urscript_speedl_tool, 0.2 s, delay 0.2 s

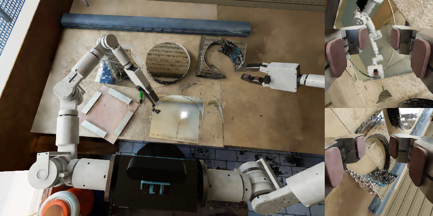R 492 889 518, -59 64 49, -47 -77 43, 51. L -36 1015 366, 49 74 -47, -50 68 54, 50. Camera 1088, 1 95 31, 100 -1 0

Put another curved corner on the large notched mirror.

speedl(in_tool([0.000, 0.000, 0.000, 0.00, 0.00, 0.00]), a=5) # right
rq_move(128) # right
speedl(in_tool([-0.043, 0.008, 0.044, 0.15, -0.01, 0.01]), a=5) # left
rq_move(131) # left
